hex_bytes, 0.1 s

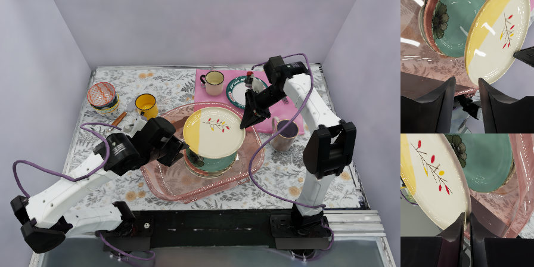R 132 752 483, -67 74 -7, 72 67 17, 4. L -72 708 366, 29 76 58, 54 -63 55, 31. Camera 958, -2 86 51, 100 2 0

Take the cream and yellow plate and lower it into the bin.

800800800800800800FFF800800800800800800A58
